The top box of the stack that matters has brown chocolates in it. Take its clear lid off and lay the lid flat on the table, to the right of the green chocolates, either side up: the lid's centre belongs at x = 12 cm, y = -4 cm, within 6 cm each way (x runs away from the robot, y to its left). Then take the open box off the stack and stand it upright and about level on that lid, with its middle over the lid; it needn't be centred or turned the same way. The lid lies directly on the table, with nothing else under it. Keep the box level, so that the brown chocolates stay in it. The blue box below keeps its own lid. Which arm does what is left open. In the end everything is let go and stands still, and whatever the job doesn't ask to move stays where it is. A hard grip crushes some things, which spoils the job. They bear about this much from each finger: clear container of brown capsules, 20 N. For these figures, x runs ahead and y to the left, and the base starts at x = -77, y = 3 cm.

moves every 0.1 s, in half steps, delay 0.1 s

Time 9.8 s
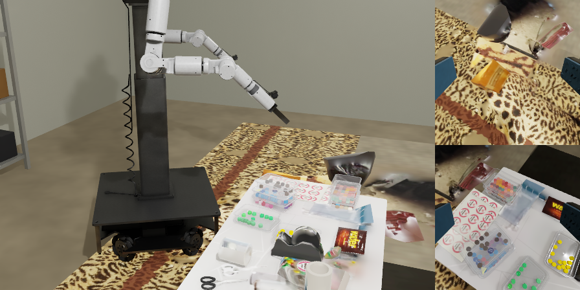C520 R567640707570570513518500402094e443582683 L536638909572568510516497401094e409582895 E500554

R500536500e500536500 L500536500e500536500
R500536500e500536500 L500536500e500536500
R500536500e500536500 L500536500e500536500
R500536500e500536500 L500536500e500536500
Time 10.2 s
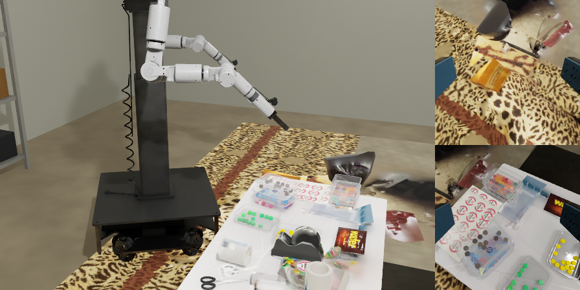C520 R567647707570570513518500402094e443589683 L536644909573568510516497401094e409589895 E500554

R500536500e500536500 L500536500e500536500
R500536500e500536500 L500536500e500536500
R500538500e500536500 L500538500e500536500
R500538500e500536500 L500536500e500536500
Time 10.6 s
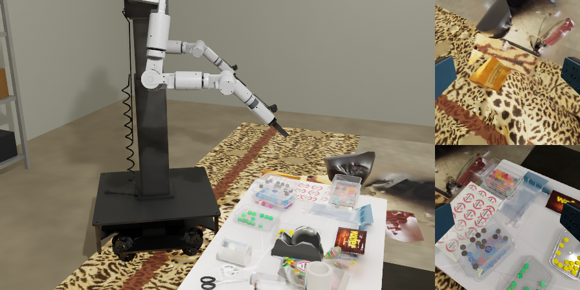C520 R567654707570570513518500402094e443596683 L536651909573568510516497401094e409596895 E500554

R500536500e500536500 L500536500e500536500
R500536500e500536500 L500536500e500536500
R500536500e500536500 L500536500e500536500
R500536500e500536500 L500536500e500536500
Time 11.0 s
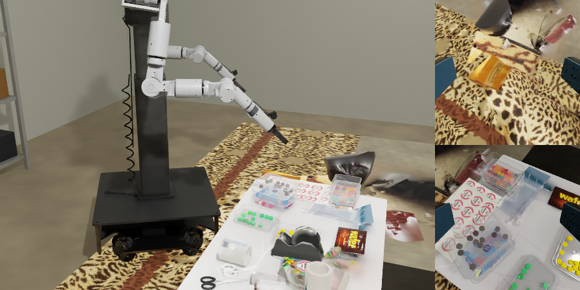C520 R567661707570570513518500402094e443603683 L536658909573568510516497401094e409603895 E500554

R500536500e500538500 L500536500e500538500
R500536500e500538500 L500536500e500538500
R500536500e500536500 L500538500e500536500
R500536500e500536500 L500536500e500536500
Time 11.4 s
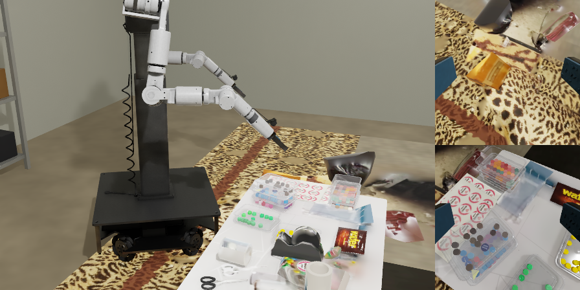C520 R567668707570570513518500402094e443610683 L536665909573568510516497401094e409610895 E500554

R500536500e500536500 L500536500e500536500
R500536500e500536500 L500536500e500536500
R500536500e500536500 L500536500e500536500
R500536500e500536500 L500536500e500536500
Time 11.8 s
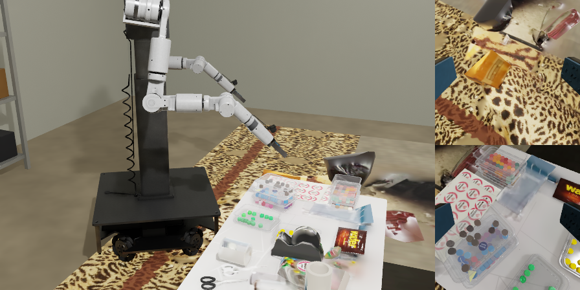C520 R567675707570570513518500402094e443617683 L536672909573568510516497401094e409617895 E500554

R500536500e500536500 L500536500e500536500
R500538500e500536500 L500536500e500536500
R500536500e500536500 L500538500e500536500
R500536500e500536500 L500538500e500536500
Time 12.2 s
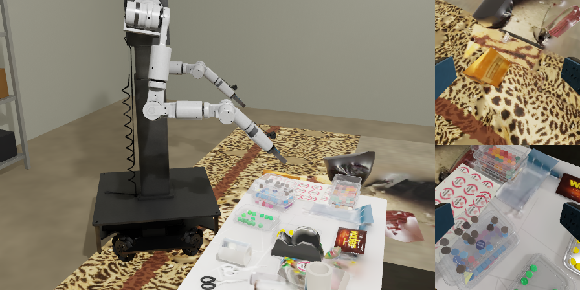C520 R567682707570570513518500402094e443624683 L536679909573568510516497401094e409624895 E500554

R500536500e500536500 L500536500e500536500
R500536500e500536500 L500536500e500538500
R500536500e500536500 L500536500e500538500
R500536500e500536500 L500536500e500536500
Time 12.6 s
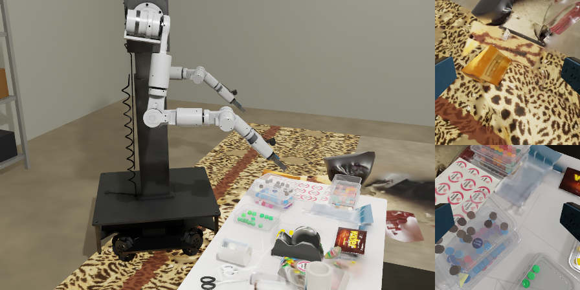C520 R567689707570570513518500402094e443631683 L536687909572568510516497401094e409631895 E500554

R500524500e500524500 L500524500e500524500
R500512500e500512500 L500512500e500512500
R502506500e502508500 L500506500e500508500
R502506500e502510500 L500506500e500510500
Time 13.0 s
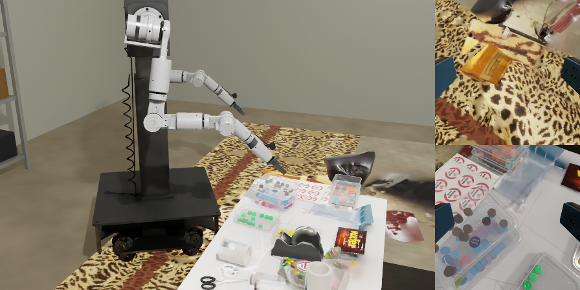C520 R567692707570570513518500402094e443634683 L536690909573568510516497401094e409635895 E500554

R500506500e500512498 L500506500e500512500
R500508500e500510498 L500508500e500510500
R500506500e500508500 L500506500e500508500
R500506500e500510500 L500506500e500510500
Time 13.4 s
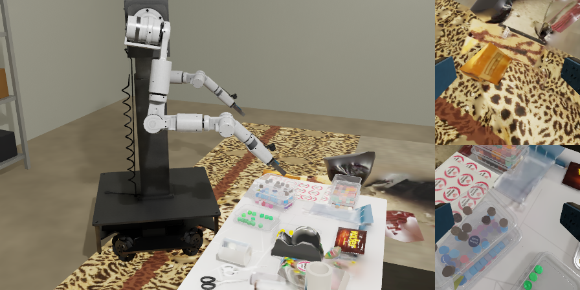C520 R567694707570570513518500402094e443636683 L536691909573568510516497401094e409636895 E500554

R500506500e500512500 L500506500e500512500
R500508500e500510500 L500506500e500508500
R500506500e500506500 L500506500e500506500
R500506500e500508500 L500506500e500508500
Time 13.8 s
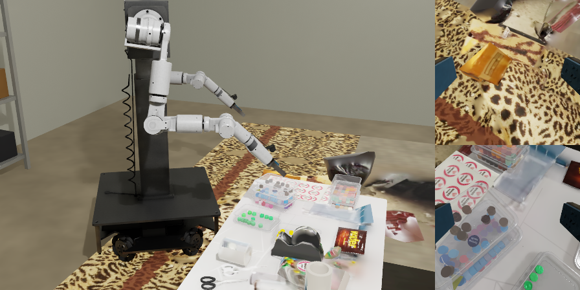C520 R567695707570570513518500402094e443637683 L536692909573568510516497401094e409637895 E500554

R500506500e500510500 L500506500e500510500
Re500510498 Le500510500
Re500506500 Le500506500
Re500502500 Le500502500
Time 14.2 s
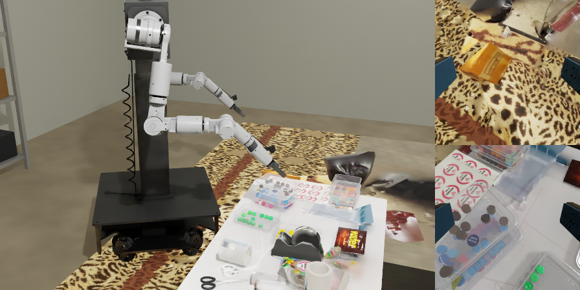C520 R567696707570570513518500402094e443638683 L536693909573568510516497401094e409638895 E500554

Re500502500 Le500502500
Re500502500 Le500502500
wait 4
R495504503503510509460
R490508509505518519460
R487510518506524525460
